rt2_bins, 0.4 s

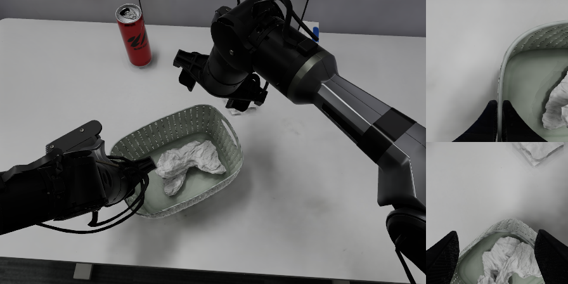R 361 14 194, 28 20 -94, -25 -93 -28, 61. L 212 158 123, 34 5 -94, 51 -85 14, 3. Camera 24 -12 678, 45 3 -89, 8 -100 0

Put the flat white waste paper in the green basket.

0 177 98 67 92 134 193 0 128 128 128 128 128 128 255
